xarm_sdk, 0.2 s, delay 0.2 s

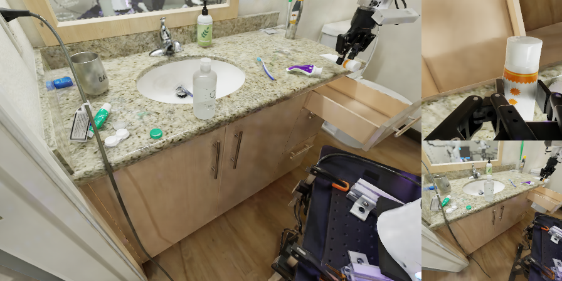R 216 -556 64, -1 2 -100, 71 70 1, 40. Camera 303 325 366, 32 -63 -71, -88 -48 3
arm.set_servo_cartesian([215.8, -556.1, 64.2, 179.6, -1.2, 134.5])
arm.set_gripper_position(388)

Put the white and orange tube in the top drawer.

arm.set_servo_cartesian([88.3, -517.4, 42.4, 179.9, 0.4, 143.3])
arm.set_gripper_position(5)
